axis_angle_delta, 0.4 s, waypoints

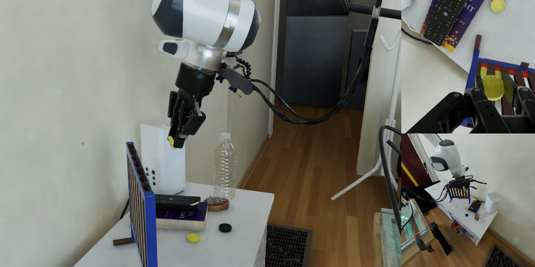R 498 -209 255, 30 6 -95, -69 70 -17, 30. Camera 164 537 524, 33 -89 -30, -94 -35 0

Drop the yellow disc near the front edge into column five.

position: 1.4 6.8 2.0; rotation: 0.91 -0.38 -0.16 13.6; gripper: 0.0
